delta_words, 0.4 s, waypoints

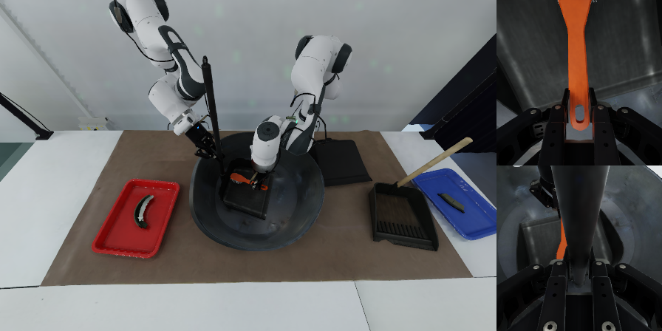R -98 593 465, 66 65 -38, -49 0 -87, 21. L 73 726 411, 1 100 2, 53 -2 85, 24. Camera 803, 2 81 58, 100 -3 0

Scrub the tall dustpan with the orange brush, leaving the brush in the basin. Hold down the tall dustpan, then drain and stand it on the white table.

R down 3 tipaway 1 close 21 L left 5 down 15 near 7 tipnear 1 tipleft 1 close 24
